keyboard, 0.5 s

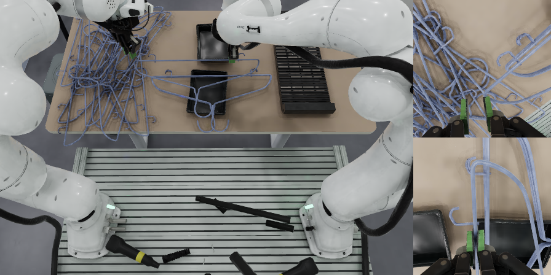R 88 833 693, 1 100 -1, 1 -1 -100, 4. L -273 807 698, 1 100 -7, 77 -5 -63, 20. Camera 945, 0 91 42, 100 0 0

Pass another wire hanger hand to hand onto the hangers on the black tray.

R> d31 f23 s11 x4 L> a3 f16 s4 i1 q13 x1
